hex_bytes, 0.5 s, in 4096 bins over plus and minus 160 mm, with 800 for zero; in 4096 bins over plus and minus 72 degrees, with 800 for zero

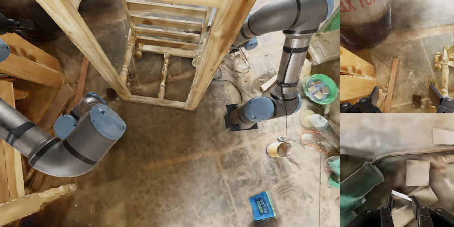R 434 1199 733, 0 100 0, 35 0 -94, 38. L -595 624 474, -3 88 48, 99 -2 10, 88. Camera 1229, -1 98 20, 100 1 0

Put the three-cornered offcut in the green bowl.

A96AFA3D47FD8008F3FFF800800800800800800000
